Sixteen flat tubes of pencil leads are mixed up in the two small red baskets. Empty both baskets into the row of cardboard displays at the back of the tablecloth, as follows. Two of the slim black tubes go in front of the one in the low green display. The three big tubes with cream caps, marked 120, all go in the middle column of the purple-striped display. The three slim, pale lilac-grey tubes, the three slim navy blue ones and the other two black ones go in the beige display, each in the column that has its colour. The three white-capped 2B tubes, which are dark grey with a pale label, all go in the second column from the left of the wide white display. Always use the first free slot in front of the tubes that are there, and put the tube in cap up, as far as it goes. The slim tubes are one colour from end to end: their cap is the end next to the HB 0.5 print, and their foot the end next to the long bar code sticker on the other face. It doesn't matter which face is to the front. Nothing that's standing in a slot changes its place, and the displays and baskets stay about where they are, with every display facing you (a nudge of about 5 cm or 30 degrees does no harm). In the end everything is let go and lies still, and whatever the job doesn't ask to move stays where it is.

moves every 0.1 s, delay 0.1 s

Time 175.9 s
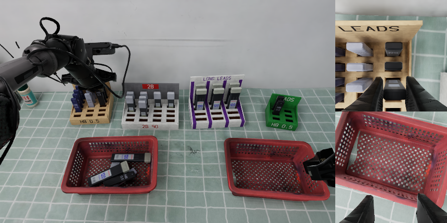C547 R563592302490589545598500522035 L443614383496589545600502504017

hold
L501500500
L501503500
L501505500
L501507500
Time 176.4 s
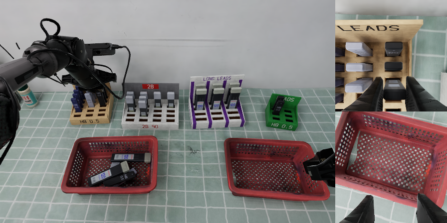C547 R563592302490589545598500522035 L443615383496589545600502504017

L501509501
L501510501
L501511501
L501509500
L501506500
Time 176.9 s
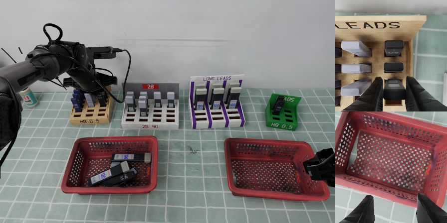C547 R563592302490589545598500522035 L443618383497589545600502503017

L501504500
L501502500
L501502500
L501502500
L501502500
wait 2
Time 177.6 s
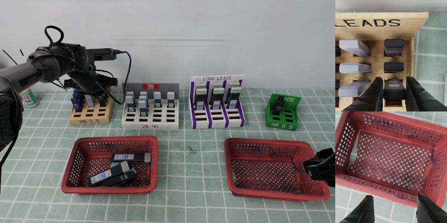C547 R563592302490589545598500522035 L443619383497589545600502503017

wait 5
L500499500
L499499501
L500495501
L500492500
L500486500
L499480499
L499476499
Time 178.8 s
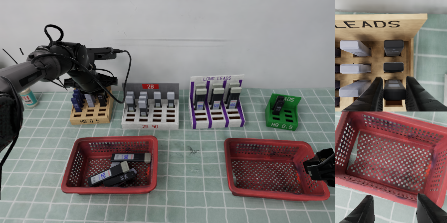C547 R563592302490589545598500522035 L443618383497589545600502504017

L499473498
L500472498
L499473498
L499478498
L499483497
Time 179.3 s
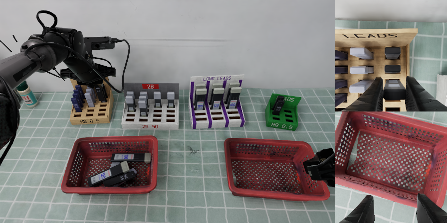C547 R563592302490589545598500522035 L443610384496589545600502504017

L499488497
L499491497
L495493497
L491493496
L490493496
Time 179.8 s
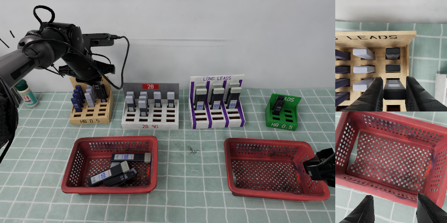C547 R563592302490589545598500522035 L443608383496589545600503503017

L491495496499500500490
L498501497
L504507497
L506509497
L506509498
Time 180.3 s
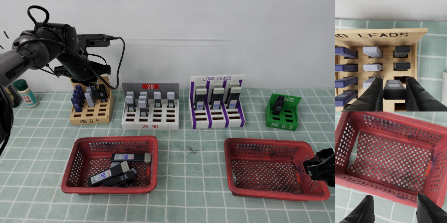C547 R563592302490589545598500522035 L440609383496590544600503503017

L506506499
L505503499
L504502499
L503501499
L503501499
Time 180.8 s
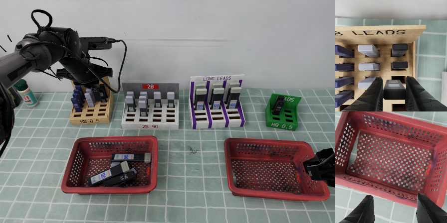C547 R563592302490589545598500522035 L441610383496589545600503503017

L503502498
L503502499
L502501499
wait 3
L498503501501500501490
L498506501502501503490
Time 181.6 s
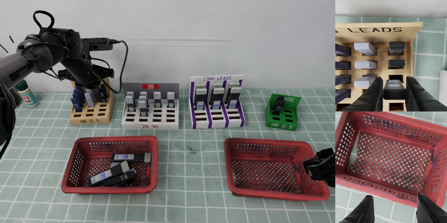C547 R563592302490589545598500522035 L442611382496590544600502503017

L499514501501500502490
L501519501
L501517501
L501515501
L500510501
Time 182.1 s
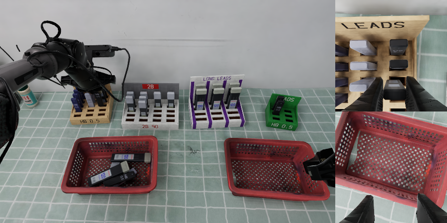C547 R563592302490589545598500522035 L442616383495589546600504503017

L500511499
L502507498499500499490
L504504498499499497490
L504504497
L503505497
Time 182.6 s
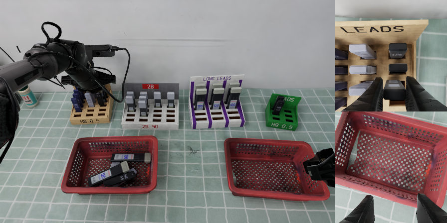C547 R563592302490589545598500522035 L442616383495588547600504503017

L503505498
L503505497
L503505497
L503506497
L502508498
L502511498
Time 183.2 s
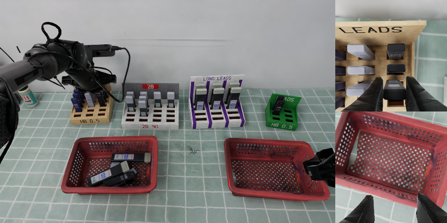C547 R563592302490589545598500522035 L443616383496588548600503504017

L501513498
L500516498
L500519498
L500521497
L500521497497500500490
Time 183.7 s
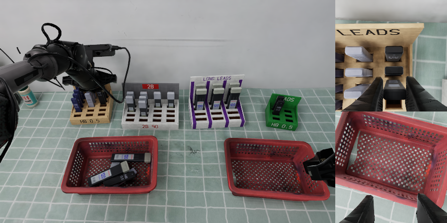C547 R563592302490589545598500522035 L443616384496587549600502504017

L500520496496500500490
L500520496496500501490
L500520496496500501490
L500520496496500500490
L500520495496500501490
L500521495496500501490
L500521495496500501490
L500521495495500501490
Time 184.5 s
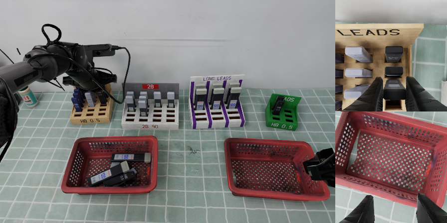C547 R563592302490589545598500522035 L443616384497586550600501504017

L500521495495500501490
L500520495495500501490
L500520495495500501490
L500519495496500501490
L500519495495500501490
L500519495495500501490
L500519495495500501490
L500519495495500501490
L500519495495500501490
L500519495495500501490
L500519495495501501490
L500519495495501501490
L500519495495501501490
L500514497497500501490
L500509498498500500490
L498505499499500500490
L497501500500500500490
L497498500
L497495500
L498489500
L498483499
L497479499
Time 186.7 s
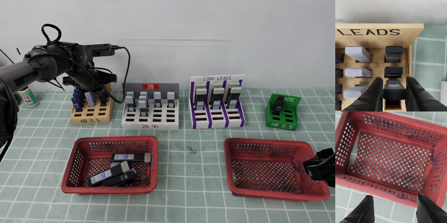C547 R563592302490589545598500522035 L443616384497587550600501505017

L497474501
L497474503
L497475504503500501490
L496478503503500501490
L496479503503501501490
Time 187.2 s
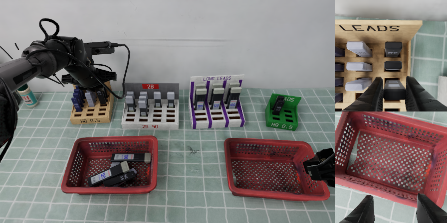C547 R563592302490589545598500522035 L443614383497588547600500506017

L492480500502501501490
L488480498501501502490
L488480498501501502490
L488481499501501501490
L493486501
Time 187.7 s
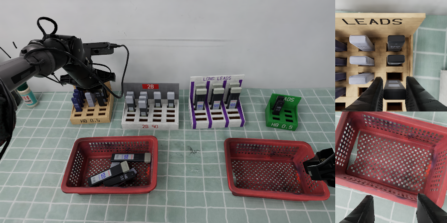C547 R563592302490589545598500522035 L442614381497590544600501505017

L499492502503501501490
L501493503503501501490
L500494504504501501490
L500491505504501501490
L499490505504501501490
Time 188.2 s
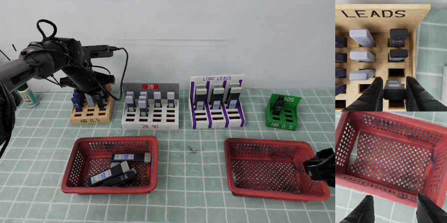C547 R563592302490589545598500522035 L442616380497590543600501505017

L499489504503501501490
L499489504503501501490
L499489504503501501490
L499489504503501501490
L499490503503501501490
L499490503503500501490
L499491503
L499493502
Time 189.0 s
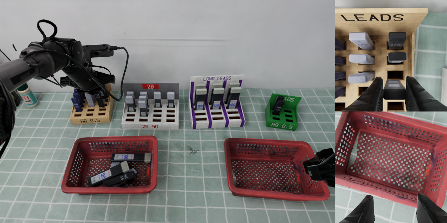C547 R563592302490589545598500522035 L442615381497590544600501504017

L499495501
L499497501
hold
hold
hold
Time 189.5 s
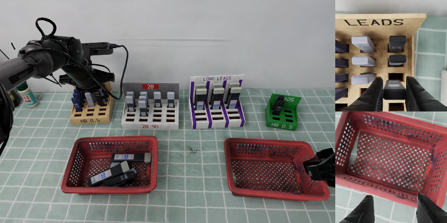C547 R563592302490589545598500522035 L442614382497589546600502504017

L501496500498500500490
L502493500497500501490
L503496500496499501490
L503504499496499501490
L502513500497500500490
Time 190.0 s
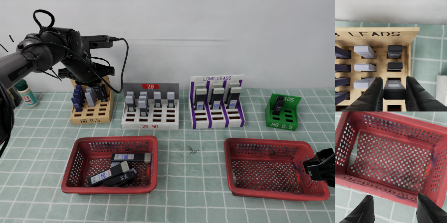C547 R563592302490589545598500522035 L443609383496588547600502505017

L501518500
L500516500
L500514499
L500511499
L500510498
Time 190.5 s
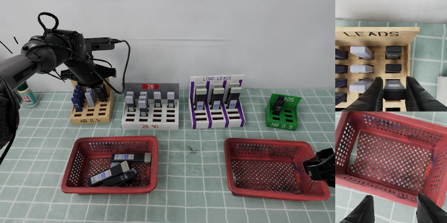C547 R563592302490589545598500522035 L443611384496589546600502505017

L500510498
L500510498
L500509498
L500506498
L500504499
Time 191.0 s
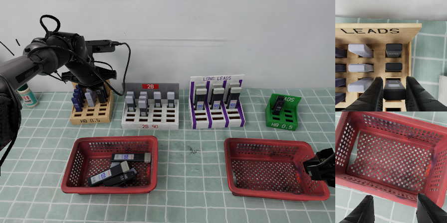C547 R563592302490589545598500522035 L443613383496589545600502505017

L500502500
L500504500
L500507500
L500509500
L500510501
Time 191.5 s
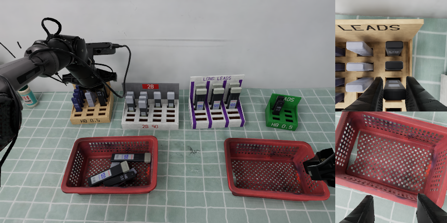C547 R563592302490589545598500522035 L443615383496589544600502505017

L500509501
L500508501
L500505500
L500503500
hold
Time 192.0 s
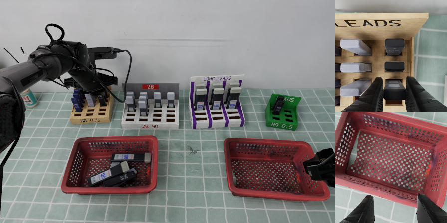C547 R563592302490589545598500522035 L443618383496590544600502504017

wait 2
L500502500
L500504500
L500508500
L500511500
L500509500
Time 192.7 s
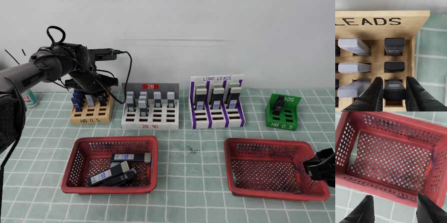C547 R563592302490589545598500522035 L443620383496589544600502504017

L500506500
L500502500
hold
L500500500501500500514
L500500500501500500511
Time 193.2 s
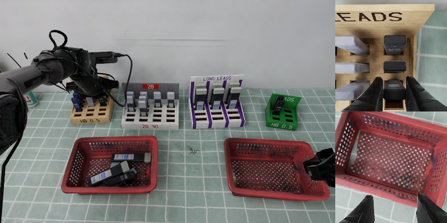C547 R563592302490589545598500522035 L443622383496589544600502504017

L500501499500499500507
hold
L500498500
L501498500
L500491496
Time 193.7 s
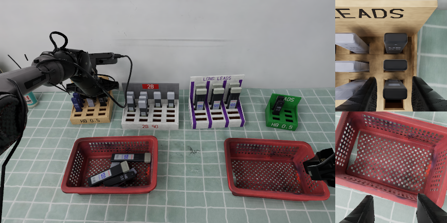C547 R563592302490589545598500522035 L443623383496589545600502505027

L500485491498500501500
L503475480497504501500
L506468472496507501500
L508475458492518507500
L509486448489527512500
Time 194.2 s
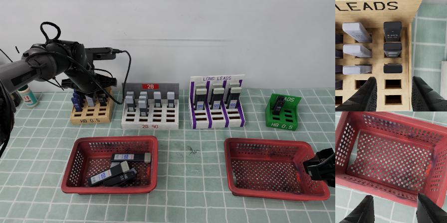C547 R563592302490589545598500522035 L444615377497590543600503501027

L511496432484538515500
L512501423480544515500
L511501417479548513512
L511499416479549511512
L509499417480549508506
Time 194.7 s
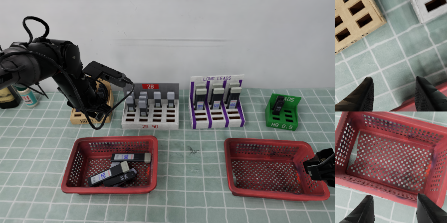C547 R563592302490589545598500522035 L448612349498597523583514447036

L507498419480547505500
L504502433483539503500
L503506447487531501500
L502515466491518500500
L502521480494510499500
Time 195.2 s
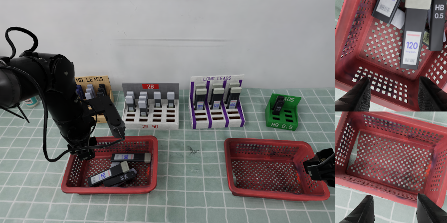C547 R563592302490589545598500522035 L450611324499600503543503410039

L502519490497504499500
L502516496
L502511498
L502507498
L502505497
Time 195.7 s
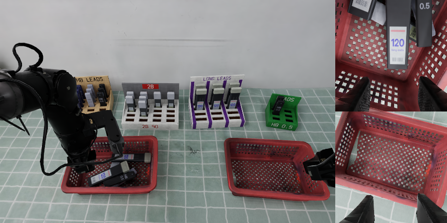C547 R563592302490589545598500522035 L450617319499600500537500407039

L502505497
L502504497
L501504497
L501503497
L500502497
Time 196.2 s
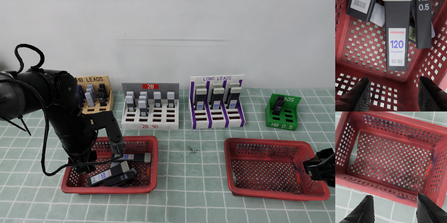C547 R563592302490589545598500522035 L450617319500600499536499407039

L500501498
hold
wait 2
L496504500499499495506
L493508500499498491506
L493517499499498491500
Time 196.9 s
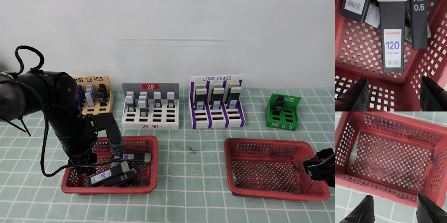C547 R563592302490589545598500522035 L451618318503600497536496407043

L496524500500499493500
L501529500500500496500
L504530500
L503524501
L501518502
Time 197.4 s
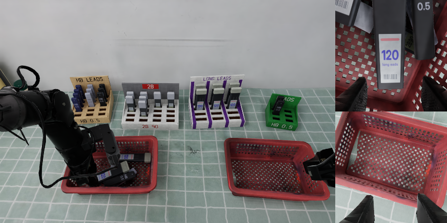C547 R563592302490589545598500522035 L450629317511599496536492407044

L502512501
L502510500
L501509500
L501508500
L501508500
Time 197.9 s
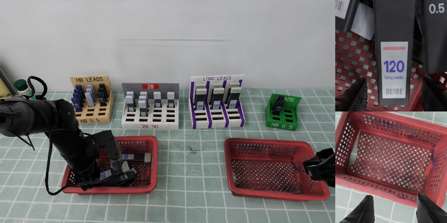C547 R563592302490589545598500522035 L451634317511599497537493407044

L501508499
L501507499
L501506498
L501504497
L500502496
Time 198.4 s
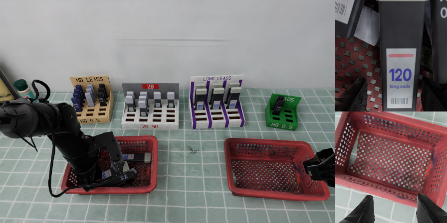C547 R563592302490589545598500522035 L451636318511599498537495407044

L500502496499501501468
L500502496499501501468
L500501498499500500481
L500501498499500500482
L500501498499500500482
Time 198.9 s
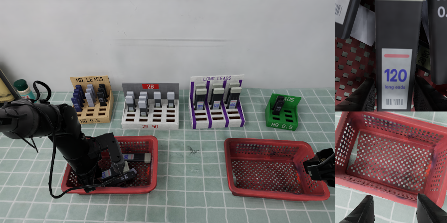C547 R563592302490589545598500522035 L451637317511599498536494407031

L500498499500500500490
L500496501
L498490499500500501490
L496484497499500502490
L495470498
L494459502500498502490
L499453506502498500490
L502452506503499498490
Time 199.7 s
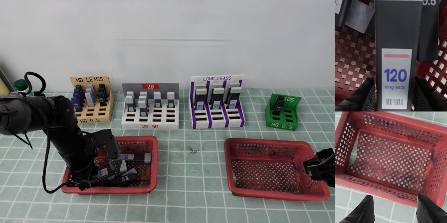C547 R563592302490589545598500522035 L450629316509599495536492407031

L502462505502500498490
L500472504
L499482504
L498488505
L498490505503498500490
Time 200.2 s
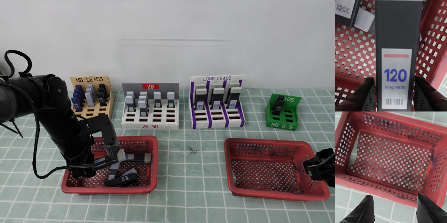C547 R563592302490589545598500522035 L452619316510599495535491407031

L498491506503498500490
L498491506503498500490
L498492505503498500490
L498493504
L499496503
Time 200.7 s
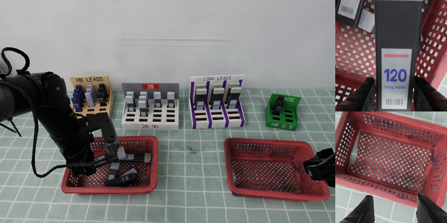C547 R563592302490589545598500522035 L452618317510599497536493407031

L499498502
hold
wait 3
R495499502499502503500 L502497502502500502490
R490497503499504506500 L504494504505500505490
R472491510494514518518 L514482516517498511490
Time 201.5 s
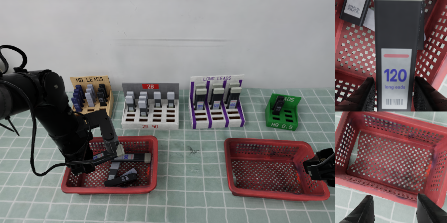C547 R563592302490589545598501521035 L451617317509600498537495407031

R455485516490524529518 L525472526529497515490
R439480520483532538509 L543464535540496510490
R430479520478536542500 L555460537545497502490
R425478518473538543500 L567464525541501492490
R423478515468538542500 L575468514536506485490
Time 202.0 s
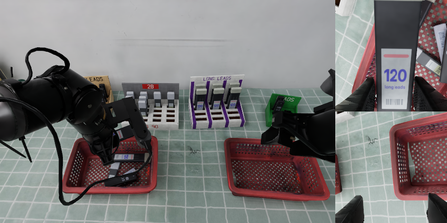C547 R542584310466587537588543481053 L464605328494591540538539416031

R426478512467535538500 L579476498528511480490
R430480509466531535500 L581481486521514477490
R448486505473522525500 L571489478513515479490
R464491501479514517500 L560494475507515482490
R481497499488507508500 L539498480503511488490
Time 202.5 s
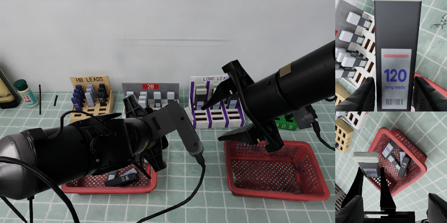C547 R514574316440577524542556429053 L493596327521570568540557429031

R491500498494503503500 L524500486501508493490
R496502498497501501500 L513501492500505496490
R497502499 L508501494500503498490
R497502499 L506501495500503498490
R497502499 L506501495500503499490
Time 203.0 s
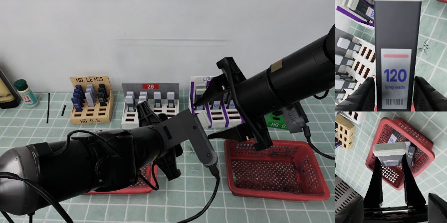C547 R511573316438575522536553423053 L500595324530567568540556427031

R498502499 L506502495500503499490
L506502495
L505501496
L503500498
hold
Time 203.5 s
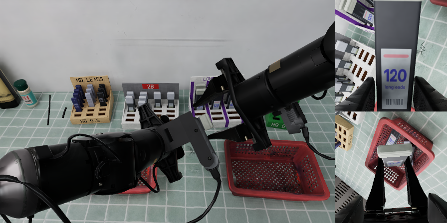C547 R511573316438575522536552422053 L501596323532567568539556427031

hold
hold
hold
R500501502504498500500
R500502505508497500500
R503512512507498499500
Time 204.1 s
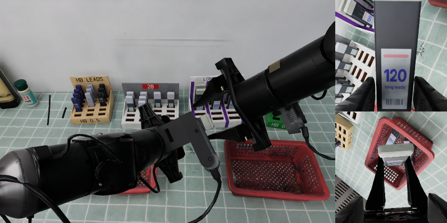C547 R511573316438575522537553423053 L501596323532566567539556427031

R506521518505500498500
R507525521503501499500
R508527523
R507522519
R506517515
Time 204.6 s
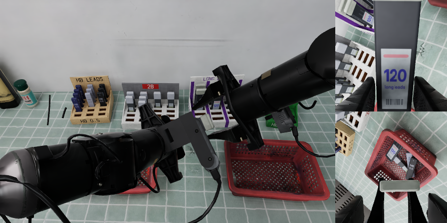C547 R512581322438575523538555426053 L501596323532566568538556427031

R505511510
R504507507
R503504502500501499500
R501502499498501499500
R501502499498501500460
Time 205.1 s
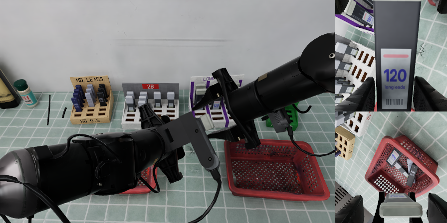C547 R512583324437574523538555426053 L501596323532566567538556427031

R502502499498501500460
R502501499500500499473
R502500500500500499481
R502501500500500499481
R502500500501500499481
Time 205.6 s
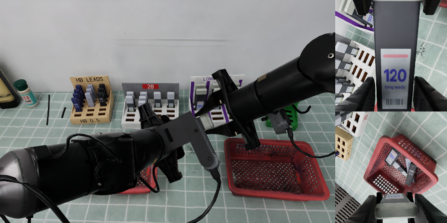C547 R512584324438575522538554425031 L501596323532566568539556427031

R502500501
hold
L497502499499499501520
L494503498498498503520
L489497492498498503514
L485490487498497503500
L473491496496493507500
